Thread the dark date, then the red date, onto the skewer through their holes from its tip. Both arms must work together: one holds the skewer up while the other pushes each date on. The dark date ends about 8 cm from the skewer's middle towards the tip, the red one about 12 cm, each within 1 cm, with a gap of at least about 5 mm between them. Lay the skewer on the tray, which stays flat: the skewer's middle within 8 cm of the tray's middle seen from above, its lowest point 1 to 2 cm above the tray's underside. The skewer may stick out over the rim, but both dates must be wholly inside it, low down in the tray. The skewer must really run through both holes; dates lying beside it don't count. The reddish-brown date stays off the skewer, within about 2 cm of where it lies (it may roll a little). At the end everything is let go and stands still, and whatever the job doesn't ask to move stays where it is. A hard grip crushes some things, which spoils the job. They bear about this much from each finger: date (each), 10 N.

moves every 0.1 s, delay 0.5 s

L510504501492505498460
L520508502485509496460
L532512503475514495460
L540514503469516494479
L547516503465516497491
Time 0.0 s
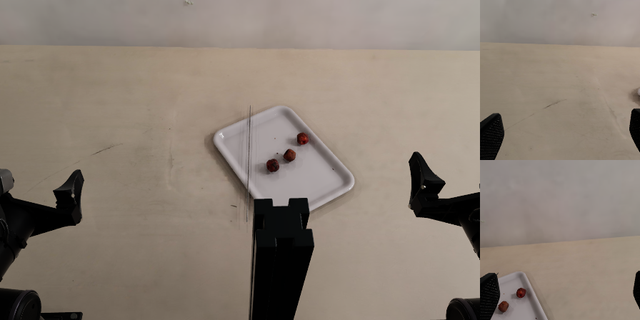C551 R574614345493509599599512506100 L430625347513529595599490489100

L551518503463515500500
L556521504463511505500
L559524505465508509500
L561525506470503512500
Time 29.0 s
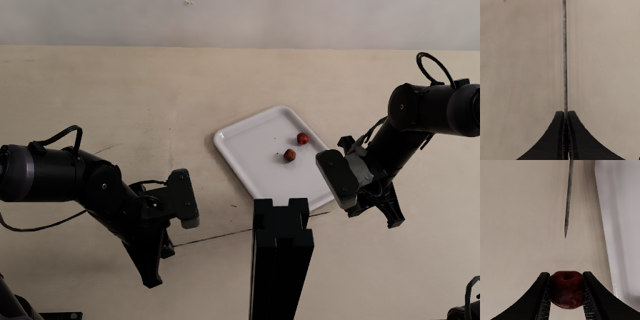C551 R545657352481598501468493594023 L472659332527596504523497403001

R498501498
R499501498
hold
hold
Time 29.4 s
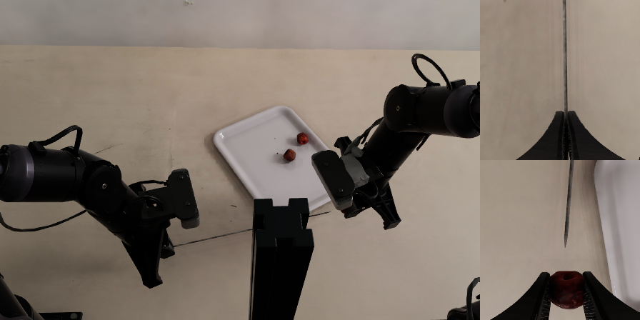C551 R544657352481598501468493594023 L472659332527596504523497403001

hold
hold
R498501499
R497502499
R496503498
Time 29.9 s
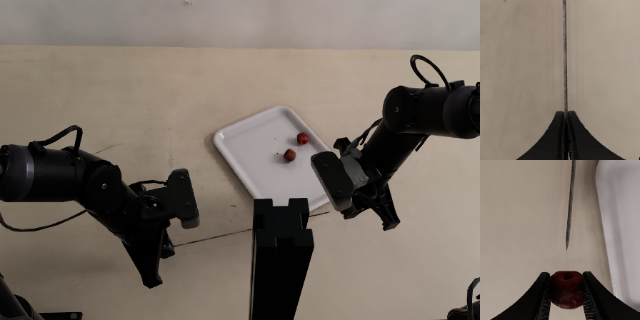C551 R544657351481598501468493594023 L472659332527596504523497403001

R496503498
R495502498
R494502498
R494502498
R494501498
R494502498
R494502498
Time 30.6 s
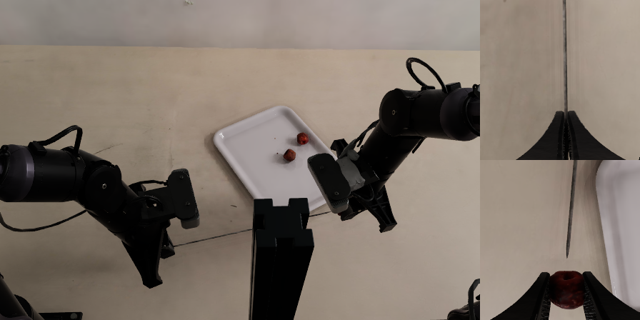C551 R542657351481598502467492594023 L472659332527596504523497403001

R493501499
R493501499
R492501499
R492501500
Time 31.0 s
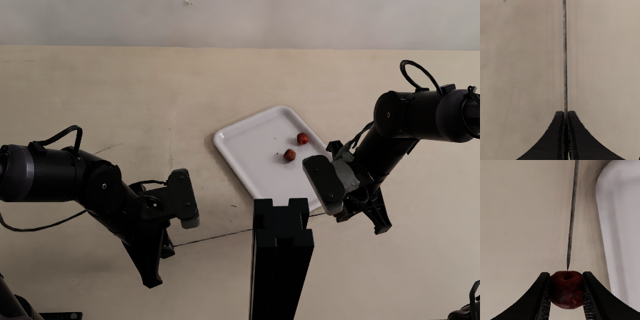C551 R540657350481598501468493594023 L472659332527596504523497403001

R494501502
R497501503
R498501503
R499500503
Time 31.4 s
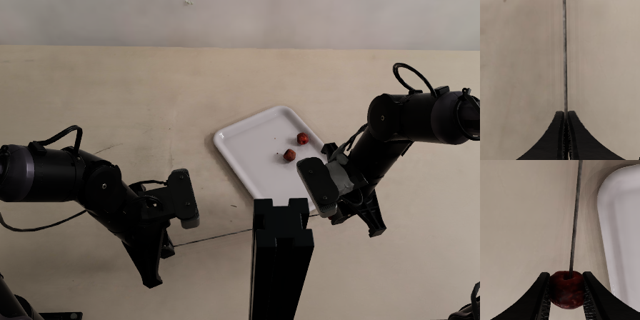C551 R538657349481598501468493594022 L472659332527596504523497403001

R499500503
R500501504
R500501503
hold
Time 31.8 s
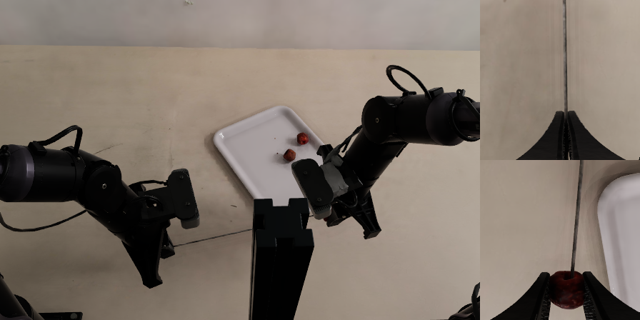C551 R537657348481598501468493595022 L472659332527596504523497403001

hold
hold
hold
hold
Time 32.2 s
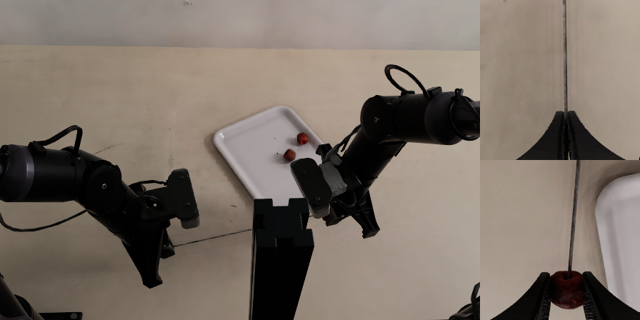C551 R536658349481598501468493595022 L472659332527596504523497403001

R496500499
R491500497
R486499496
R483499495
R482500495
R481500494
R481500494
R481500494
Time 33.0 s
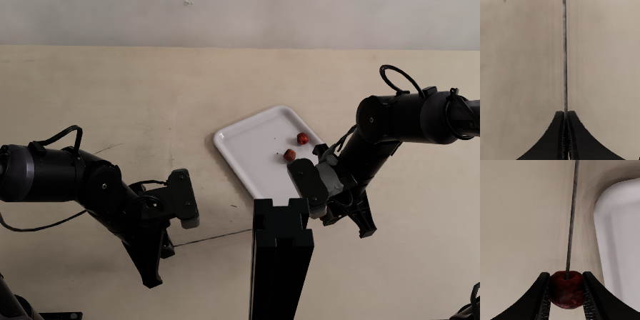C551 R533658348481598501467493594022 L472659332527596504523497403001

R483500495
R484500496
R488500497
R491500498
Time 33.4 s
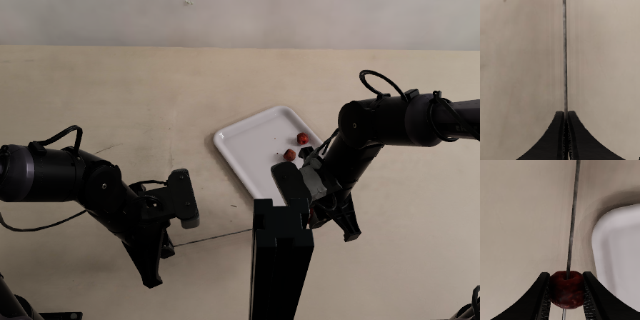C551 R528658347482598501467493594022 L472659332527596504523497403001

R495500499500501500514
R497500500500501500514
R499499500500500500507
hold
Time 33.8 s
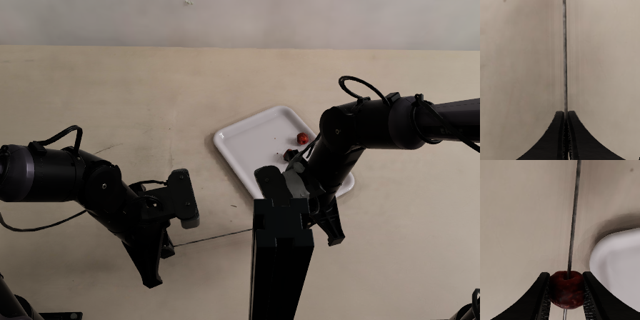C551 R522658345482598501467493594022 L472659332527596504523497403001

hold
hold
hold
hold
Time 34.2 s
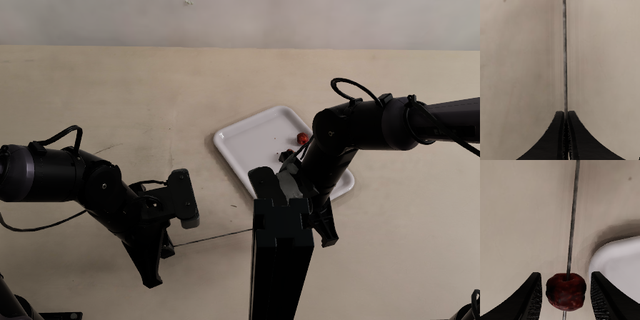C551 R521658345482598501468493594036 L472659332527596504523497403001

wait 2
R503487500500501500505
R505473500500501500505
R507471510499514498500
R508475519497527495500
R508488527497537494500
R508497528498541493500
R507504528498542493492
R507506529499543493492
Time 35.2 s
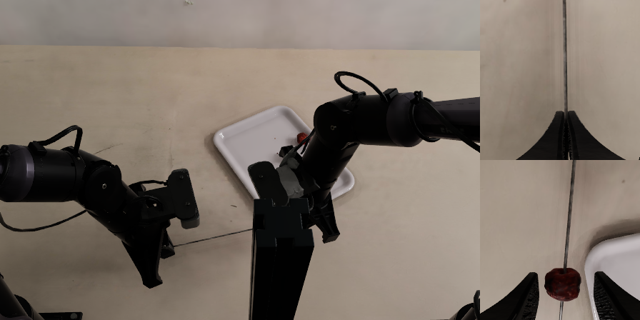C551 R522651347483598502474494596040 L472659332527596504523497403001

R507505530500543495495
R507505530502543495500
R507505530503542496500
R507505530504542496500
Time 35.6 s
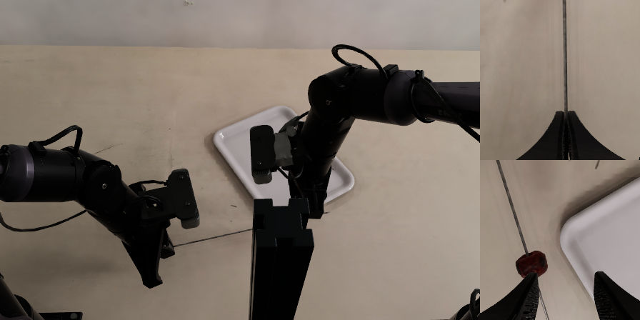C551 R524649356491599506516495599035 L472659332527596504523497403001

R507505530505542497500
R507505530506542497500
R507505531508542498500
R507504531509542499500
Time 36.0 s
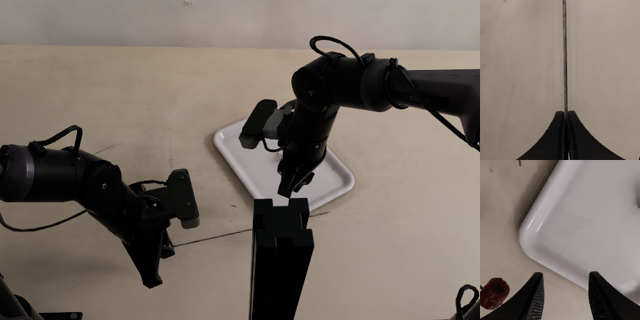C551 R526650364500600510554492584032 L472659332527596504523497403001

R509506536510542500500
R510508542511541500500
R511513548508529500500
R512517550505518500500
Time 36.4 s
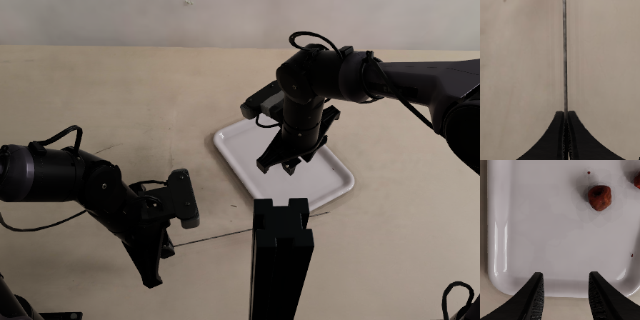C551 R528652373509599514585485551032 L472659332527596504523497403001

R512516542502507500500
R510513533500503499500
R507507519
R504503509
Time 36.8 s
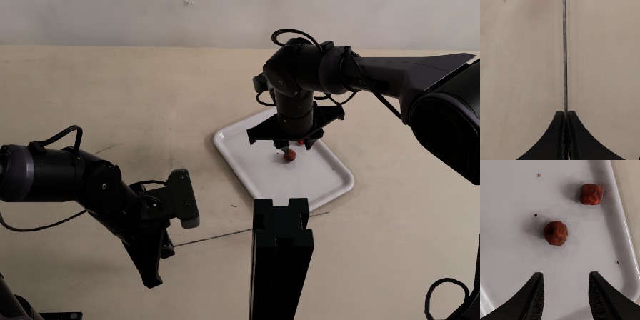C551 R530655387517596520598481506032 L472659332527596504523497403001

R504501502
R504500500
R504500500
R504500500
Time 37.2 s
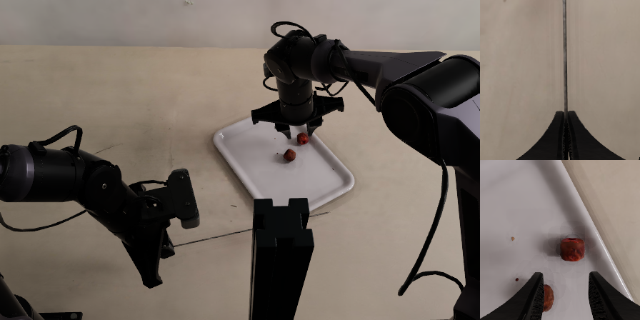C551 R533660397518596521598481502032 L472659332527596504523497403001

R504500500
R503500500
hold
hold
hold
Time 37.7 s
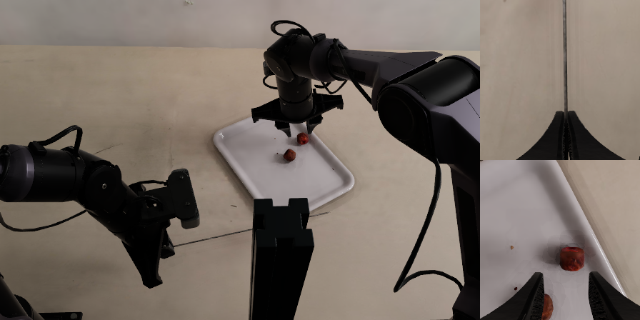C551 R533660397518596520598481502032 L472659332527596504523497403001

hold
R502507502
R504514504
R504520506
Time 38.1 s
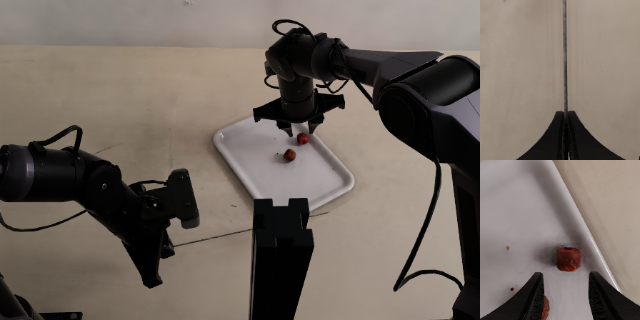C551 R534660397519596520598481502032 L472659332527596504523497403001

R504522506
R502520506
R501517505
R500513505
R500511504
R500508503
R499505502
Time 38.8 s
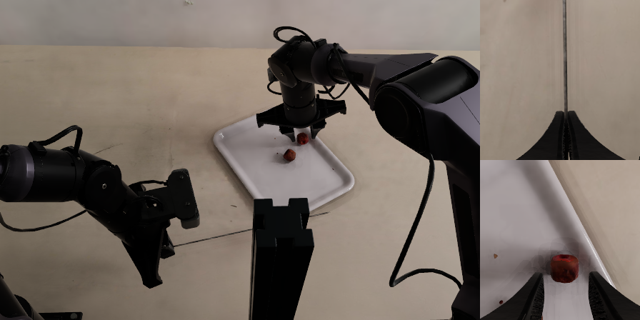C551 R536666398520596519598480502032 L472659332527596504523497403001

R499503502
R499502502
R499502501
R499502501
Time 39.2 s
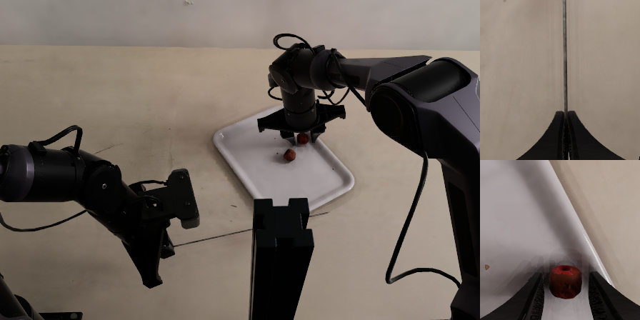C551 R536669399519596519598480503032 L472659332527596504523497403001

R499502501
hold
hold
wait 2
R500500500500500500495
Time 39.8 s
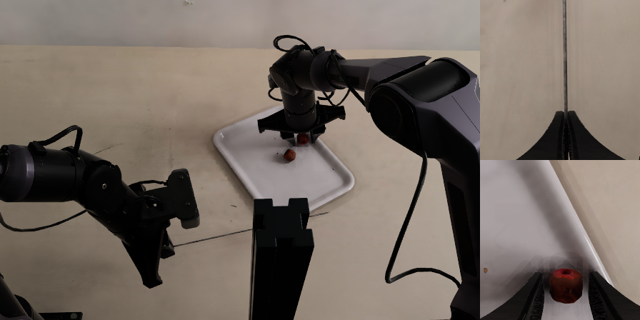C551 R536670399519596520598480503032 L472659332527596504523497403001

R500500500500500500495
R500500500500500500495
R500500500500500500495
hold
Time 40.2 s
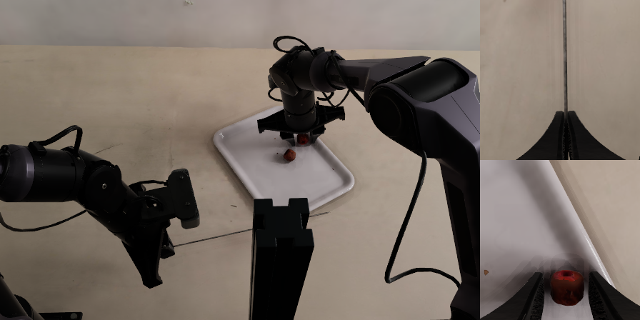C551 R536670399519596520598480502031 L472659332527596504523497403001

hold
hold
hold
hold
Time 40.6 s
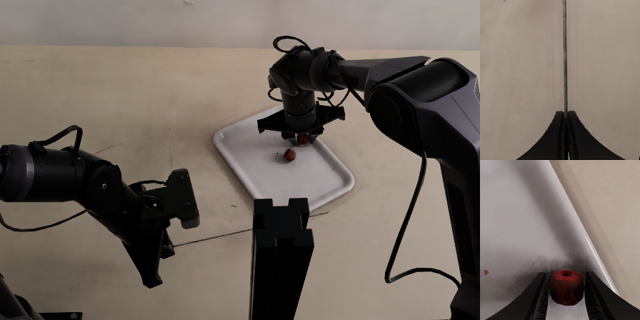C551 R536670399519596520598480502024 L472659332527596504523497403001

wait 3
R500490500
R501481501
R502469499499496500500
R503459498498493500500
R505466489493481500500
R508477480489471500500
R510489473486464500500
R511495470485461501500
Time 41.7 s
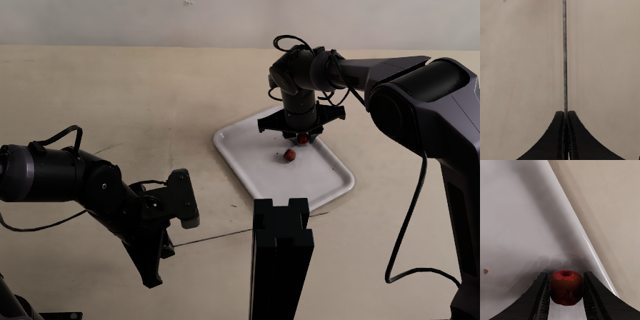C551 R537667399520596519598479503024 L472659332527596504523497403001

R510496469486460502500
R510495470487459504500
R509494469489459506500
R509494469490459507500
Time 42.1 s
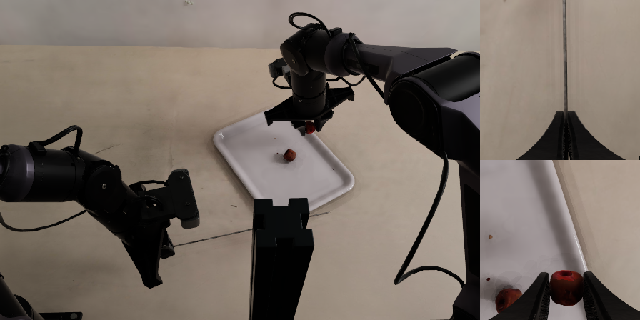C551 R539659396515598516593481530024 L472659332527596504523497403001

R509494470492459509500
R508494471494459510500
R508494471496459512500
R508494471497459513500
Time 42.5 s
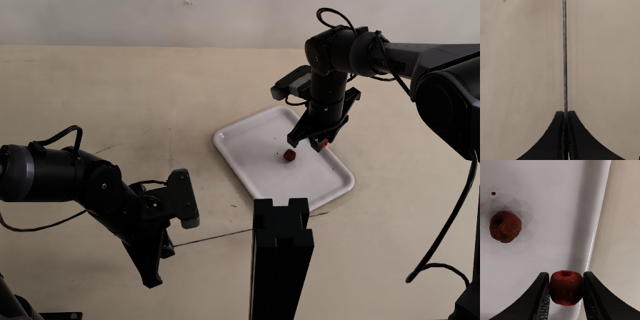C551 R544659385507600503567493574024 L472659332527596504523497403001

R508495471499459515500
R508495470501459516500
R504496471502467514500
R499496472503475511500
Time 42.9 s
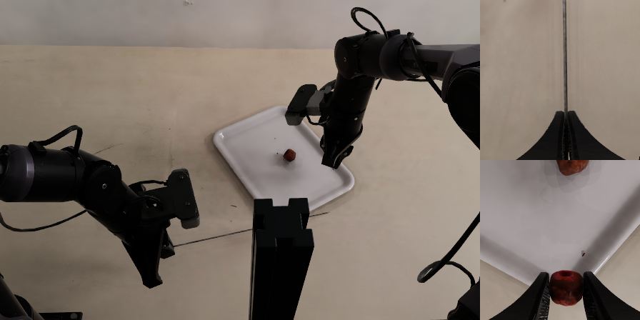C551 R547659377498600496533504594024 L472659332527596504523497403001

R495497478502486508500
R493497484502494505500
R493497492501498503500
R494497497
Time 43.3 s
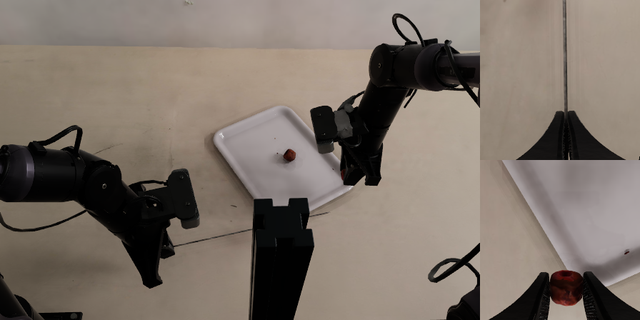C551 R550658367486599491488507599024 L472659332527596504523497403001

R494496499
R494496499
R494496499
R494496499
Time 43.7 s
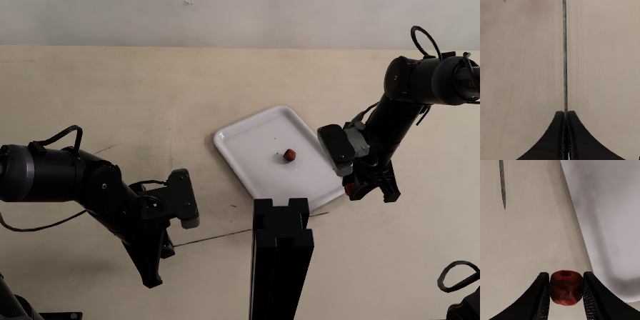C551 R549659361482598491477505597024 L472659332527596504523497403001

R495497499
R496498499
R498499499
hold
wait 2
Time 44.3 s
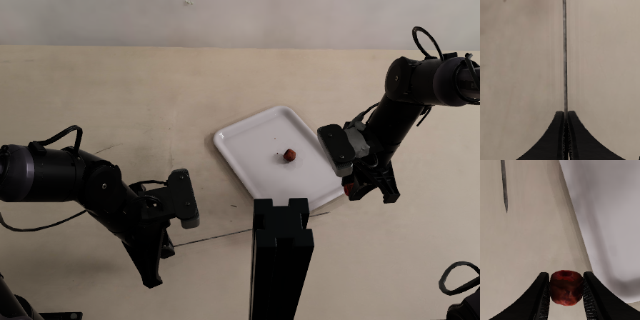C551 R548658361481598492478504597024 L472659332527596504523497403001

R502500492
R504500485
R504500477
R503500475
R496501481
R490501488
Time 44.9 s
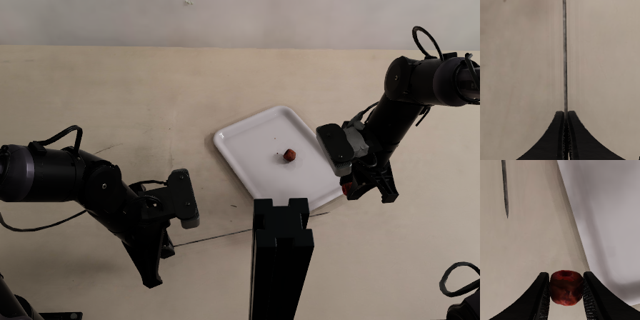C551 R548658361480598492477503597024 L472659332527596504523497403001

R488501494
R489501497
R494501499
R497501501
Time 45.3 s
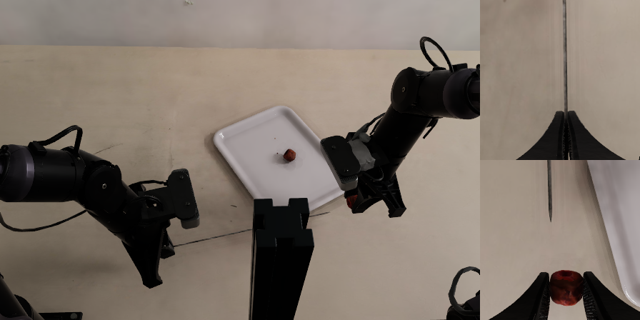C551 R548657352481598491476504597024 L472659332527596504523497403001

R499501502
R500501502
R500501502
R500501502
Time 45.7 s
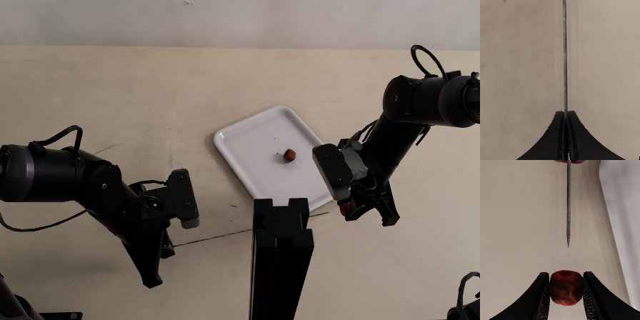C551 R544657350481598491475504597024 L472659332527596504523497403001

hold
hold
hold
hold
R498500499
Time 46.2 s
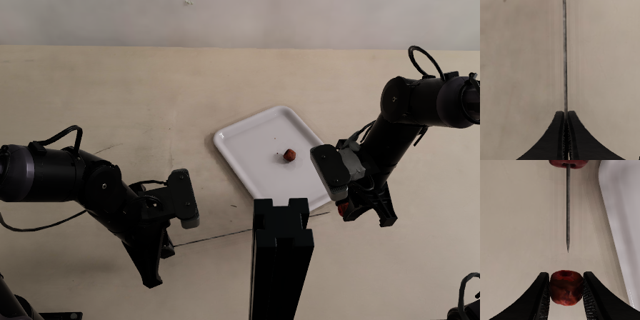C551 R544657351480598492476503597024 L472659332527596504523497403001

R496501499
R494501498
R493500498
R493500498
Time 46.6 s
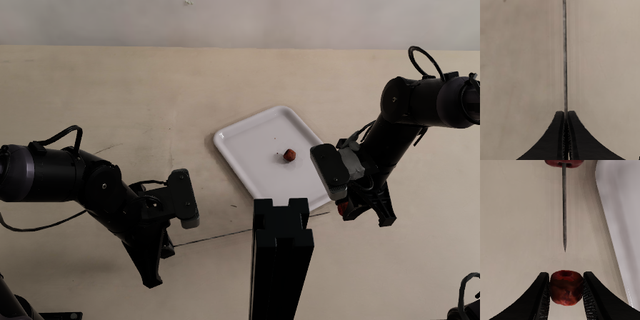C551 R544657351481598492477503597024 L472659332527596504523497403001

R493500498
R492500499
R492500499
R492500499
R491500500
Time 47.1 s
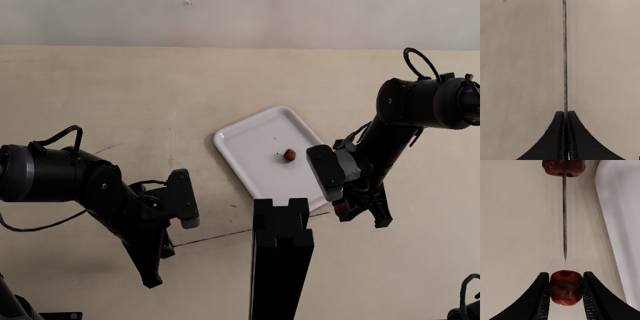C551 R542657350481598492477503597024 L472659332527596504523497403001

R493500500
R492500500
R491500500
R492500501
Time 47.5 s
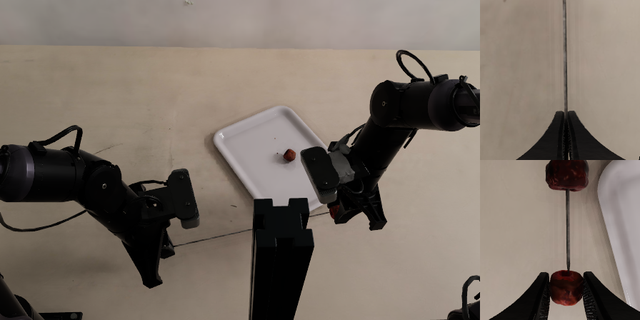C551 R540657349481598492477504597024 L472659332527596503523497403001

R495500502
R497500502
R498500503
R498500503
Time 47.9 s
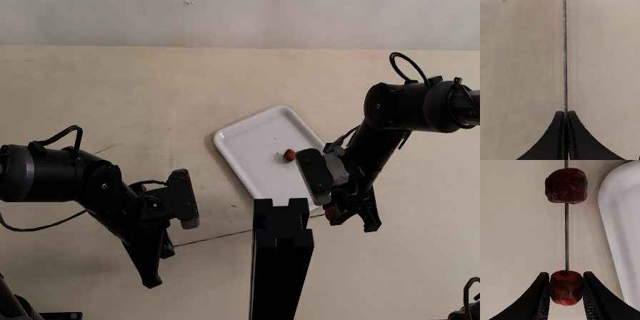C551 R538657348481598492477503597024 L472659332527596503523497403001

R498500503
R499500502
hold
hold
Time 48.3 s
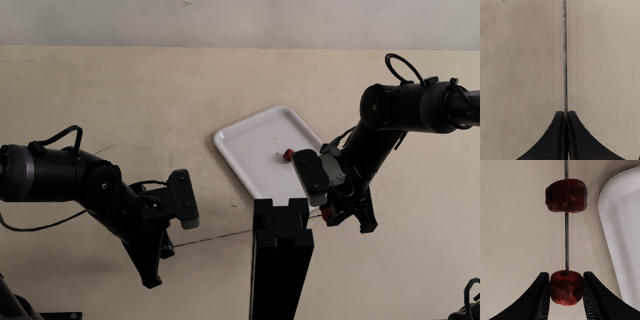C551 R537657348481598492477503597024 L472659332527596503523497403001

hold
R493500498
R486500496
R484500495
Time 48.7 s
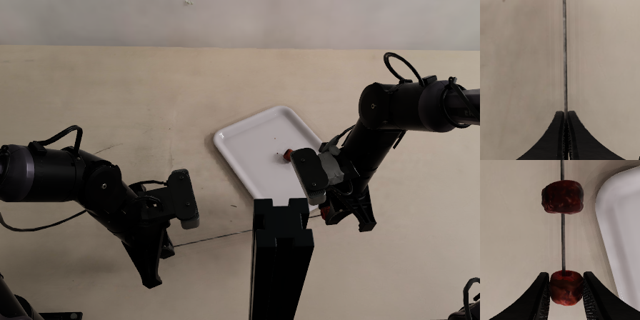C551 R536657349481598492477503597024 L472659332527596503523497403001

R486500496
R492500498501501501513
R496500500501501500513
R499500500500500500507
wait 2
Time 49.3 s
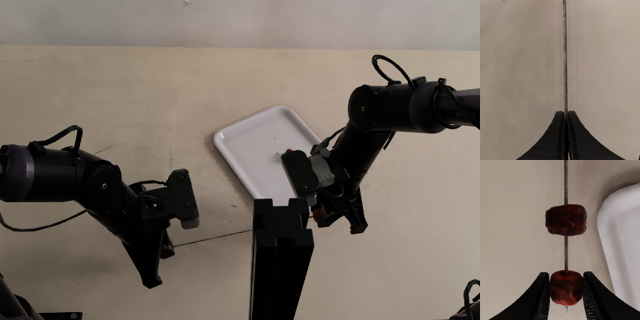C551 R532657347481598491476504597024 L472659332527596503523497403001

hold
hold
hold
hold
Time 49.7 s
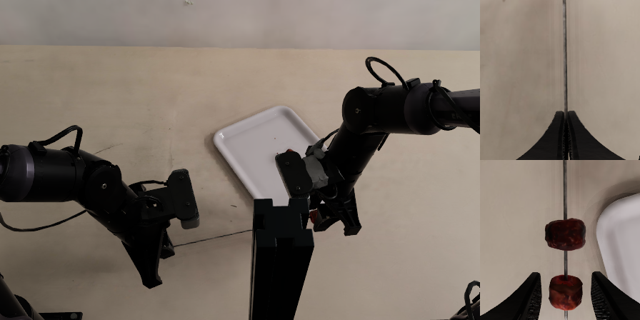C551 R531657347481598492476503597036 L472659332527596503523497403001

hold
R503489501
R505477502
R516467504504507498500
R528463505508513495500
R538473505513522492500 L504500512
R544484505515527491500 L508501524
R547492504517530493500 L513501538
R546494507519530496500 L516501546
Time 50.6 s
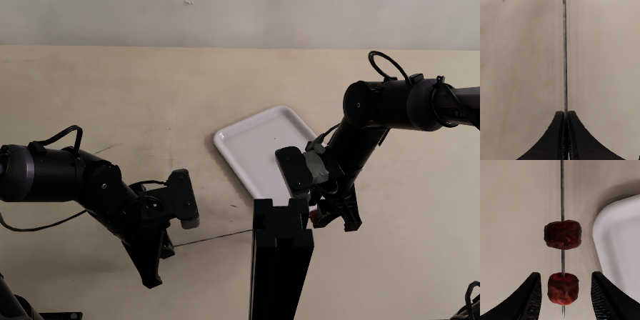C551 R531652348479598493478502597036 L472659332527596503523497403001

R541494507519528499500 L516501550500502500500
R537494507518526501500 L516501549
R529495506514520501500 L515502547
R523496506511515501500 L515502545
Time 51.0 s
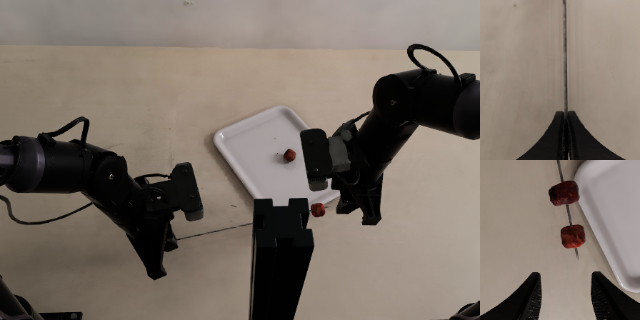C551 R546644349490598514508486599036 L475659341527596504524497403001

R514497505507509501500 L511506535
R508498503505504500500 L508509525
R505498502503502500500 L503514512
R504498501 L501516504
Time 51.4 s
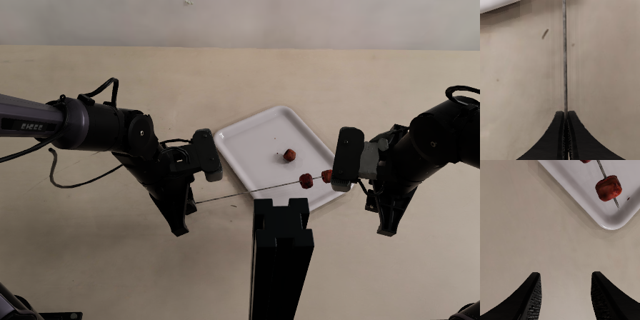C551 R556643350496595532531471590036 L481659357527596506523499403001

R503499501 L500517500
R503499501 L501517500
R503499501 L500516500
R502499501 L499515498
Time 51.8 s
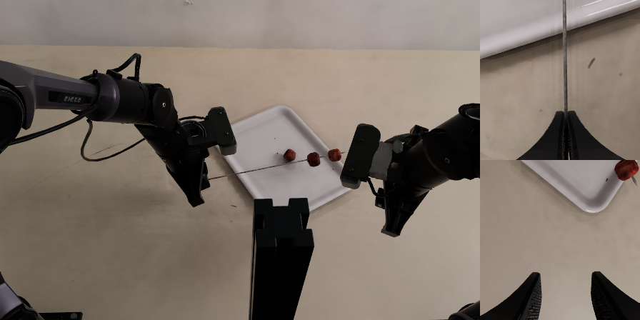C551 R559642350498593536538467586036 L485662367527596505523498403001

L498513497
L498511497
L498509497
L498507497
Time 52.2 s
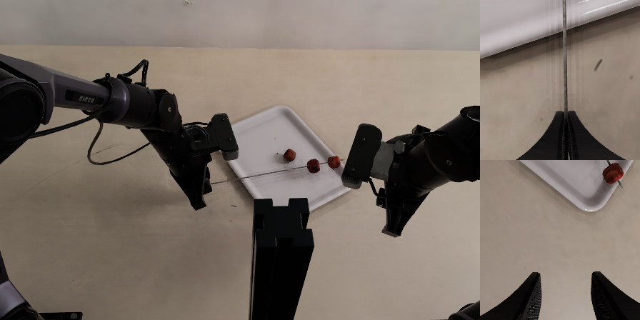C551 R560642350499593537538466586036 L486667368527596503522497403001

L498505497
L498504497
L498503497
L498502497
